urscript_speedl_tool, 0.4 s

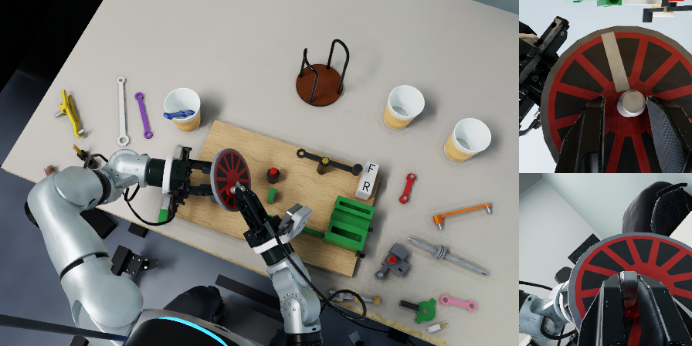R -30 793 241, -50 -26 83, 50 70 51, 9. L -63 815 268, 99 14 -9, 9 0 100, 26. Camera 944, 0 94 33, 100 0 0

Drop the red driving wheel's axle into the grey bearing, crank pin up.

speedl(in_tool([0.000, -0.005, 0.002, 0.03, 0.01, 0.01]), a=5) # right
rq_move(255) # right
speedl(in_tool([0.002, -0.005, -0.052, -0.01, 0.03, -0.02]), a=5) # left
rq_move(167) # left
